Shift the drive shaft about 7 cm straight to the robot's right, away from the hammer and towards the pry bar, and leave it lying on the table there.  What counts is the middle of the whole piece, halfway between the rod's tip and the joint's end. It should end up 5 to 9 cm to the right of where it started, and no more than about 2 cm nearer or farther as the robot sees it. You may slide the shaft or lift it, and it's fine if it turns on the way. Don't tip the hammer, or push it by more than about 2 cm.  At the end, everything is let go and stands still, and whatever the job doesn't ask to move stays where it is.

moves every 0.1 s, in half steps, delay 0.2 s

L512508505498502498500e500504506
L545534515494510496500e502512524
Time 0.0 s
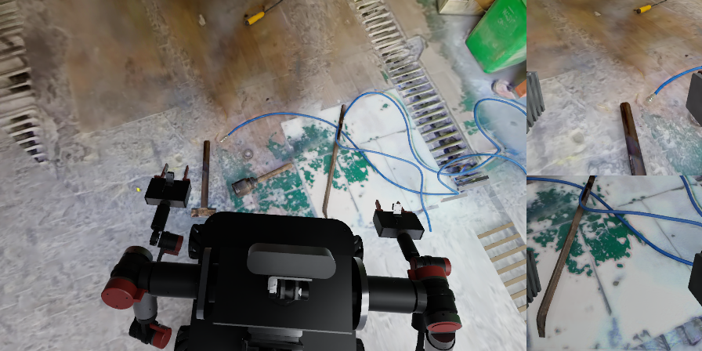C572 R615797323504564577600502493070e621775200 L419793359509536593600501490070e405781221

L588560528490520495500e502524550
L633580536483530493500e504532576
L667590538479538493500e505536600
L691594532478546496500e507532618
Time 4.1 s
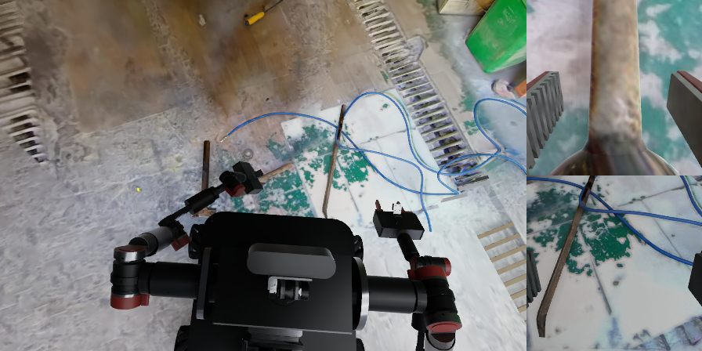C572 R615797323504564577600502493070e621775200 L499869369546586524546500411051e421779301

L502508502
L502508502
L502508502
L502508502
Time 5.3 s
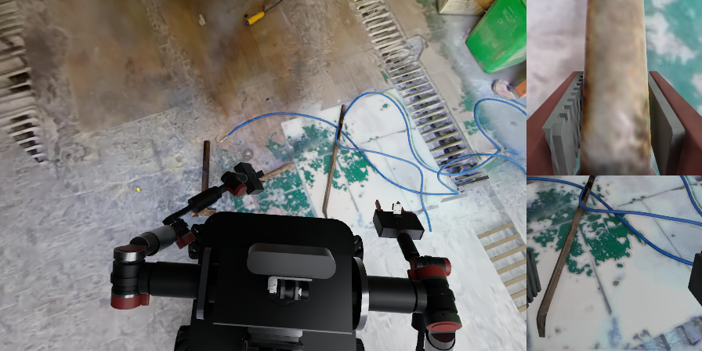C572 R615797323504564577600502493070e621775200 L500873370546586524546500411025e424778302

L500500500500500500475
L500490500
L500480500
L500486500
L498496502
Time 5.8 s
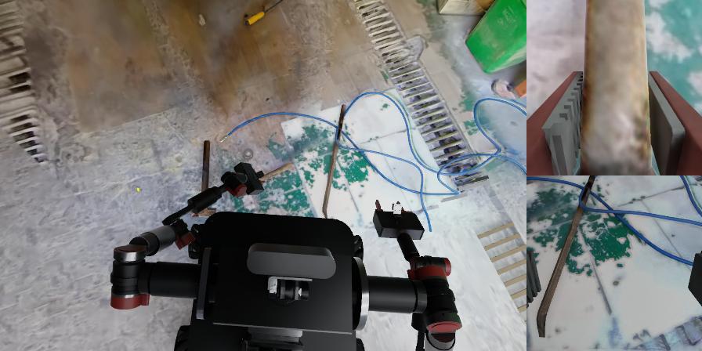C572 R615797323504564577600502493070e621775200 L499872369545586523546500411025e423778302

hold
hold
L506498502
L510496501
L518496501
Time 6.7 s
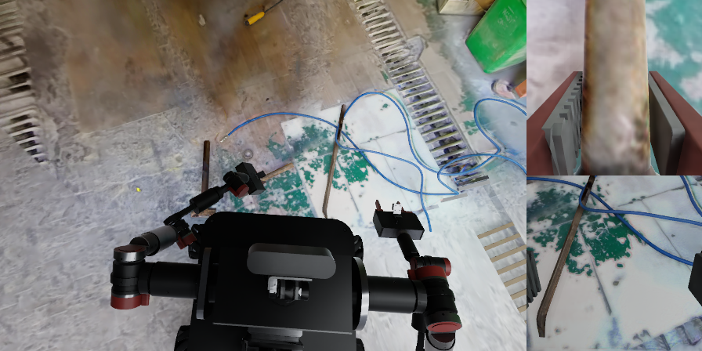C572 R615797323504564577600502493070e621775200 L502872369544587523546500411025e426778302

L534494501
L532496502
L534496501
L534494501
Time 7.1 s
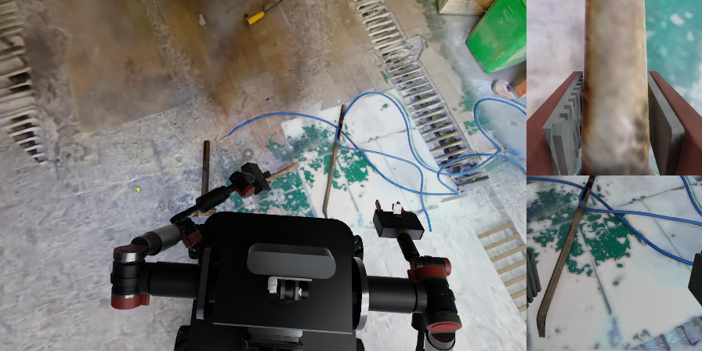C572 R615797323504564577600502493070e621775200 L508872369544587523546500411025e432776303

L534494499
L532496502
L530496502
L524496502
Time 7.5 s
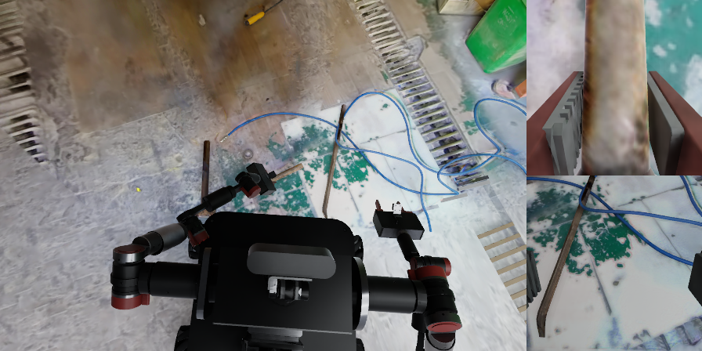C572 R615797323504564577600502493070e621775200 L514872368544587523545501411025e438774305

L518498503
L512498503500500498526
L506496502500500498526
L504496502502500500522
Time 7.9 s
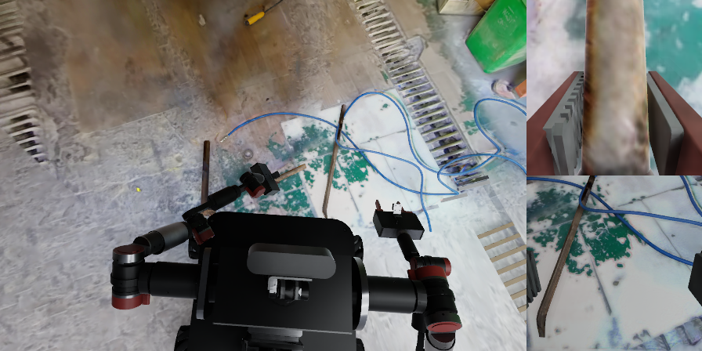C572 R615797323504564577600502493070e621775200 L518871369545586523546500411029e442771306

L500502498500500502509
hold
hold
hold
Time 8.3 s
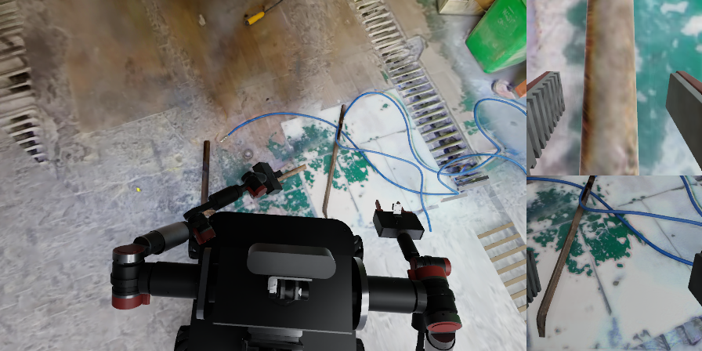C572 R615797323504564577600502493070e621775200 L520870369546586524546500411050e443771306

L498488500
L498476500
L496474498
L496476496
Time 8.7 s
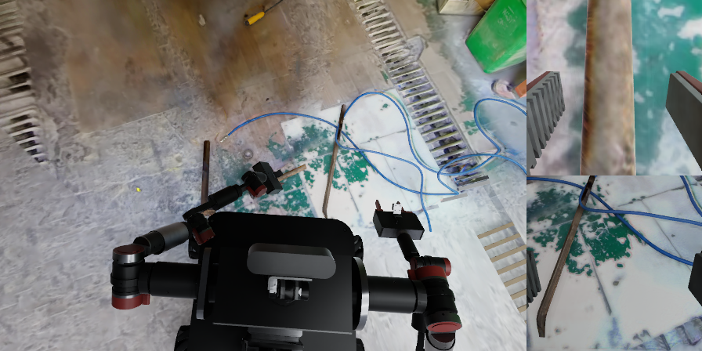C572 R615797323504564577600502493070e621775200 L521867369546585524546500411050e441772305

L496474496
L496474498
L496474498
L496480498
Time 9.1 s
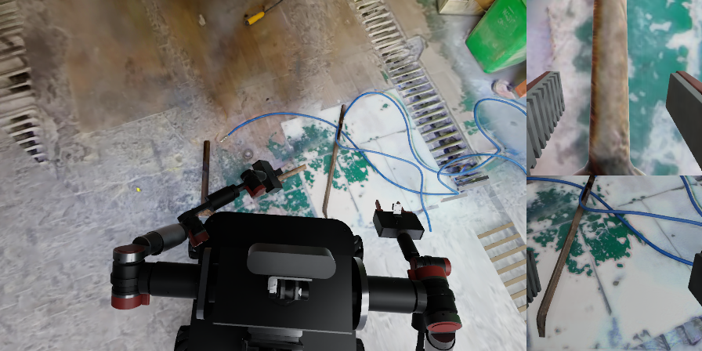C572 R615797323504564577600502493070e621775200 L519861369546586523546500411050e437775304

L496480498
L496474498
L498472498
L496474498e493508488
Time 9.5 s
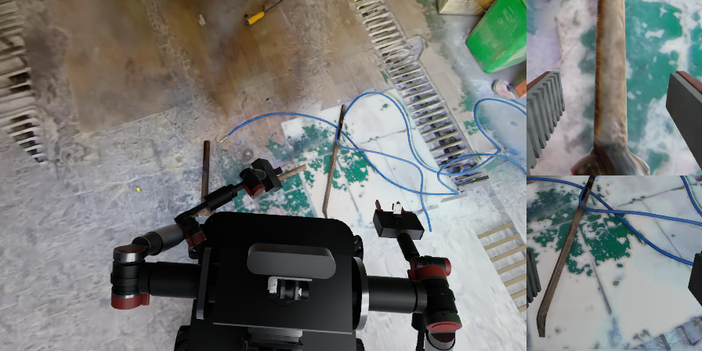C572 R615797323504564577600502493070e621775200 L519856368546586523546500411050e434776303

L496474498e495508488
L498474498
L498472498
L498478498
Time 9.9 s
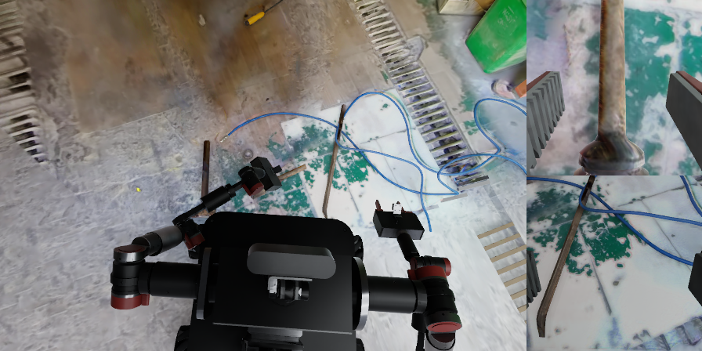C572 R615797323504564577600502493070e621775200 L518850368546586523546500411050e432777302

L498492498
hold
hold
hold
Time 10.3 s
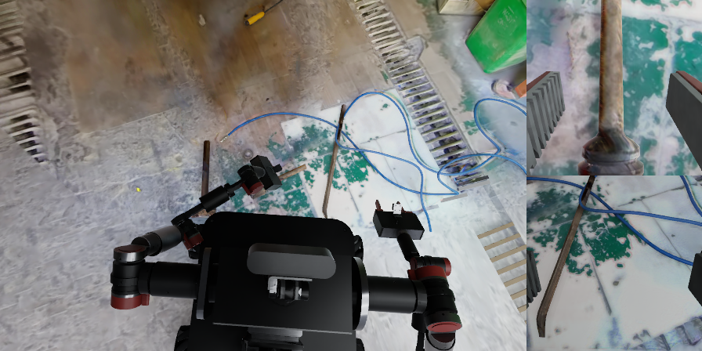C572 R615797323504564577600502493070e621775200 L518847368546586523546500411050e432777302

hold
hold
hold
hold
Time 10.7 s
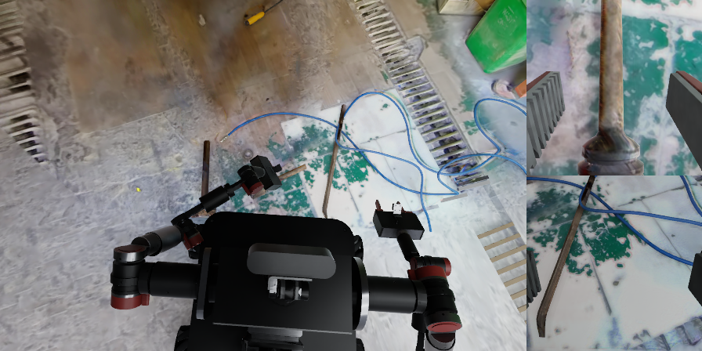C572 R615797323504564577600502493070e621775200 L518847368546586524546500411050e431777302

hold
hold
hold
hold
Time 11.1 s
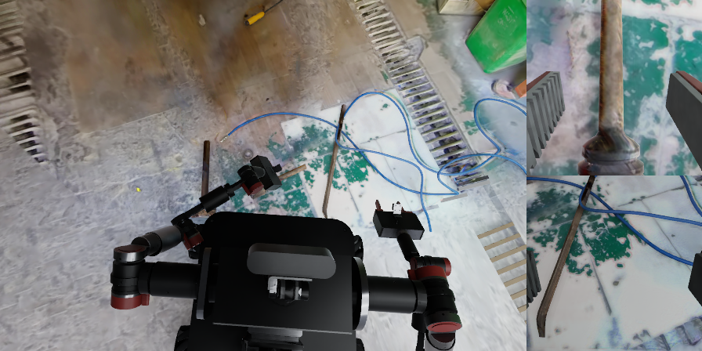C572 R615797323504564577600502493070e621775200 L518847368546586524546500411050e431777302

hold
hold
hold
hold
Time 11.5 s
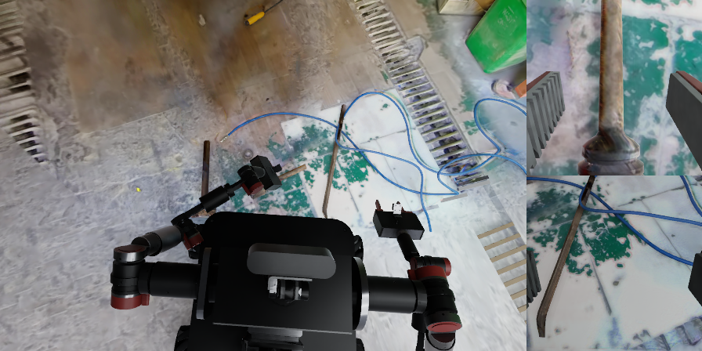C572 R615797323504564577600502493070e621775200 L518847368546586524546500411050e431777302

done
